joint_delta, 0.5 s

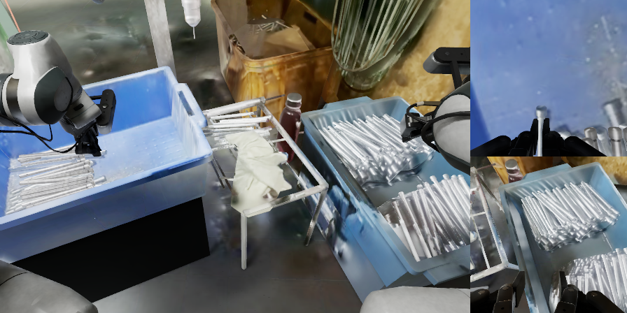R joints -1 -64 -10 -163 -7 126 -5, 346 -361 391, 47 1 -88, 0 -100 -1, 45. L joints -16 -12 29 -147 9 142 86, 452 397 203, 10 1 -99, -98 -15 -10, 9. Camera -106 -11 820, 67 3 -74, 4 -100 0

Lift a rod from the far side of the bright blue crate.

R500500500500500500500499 L502393440499531392424491
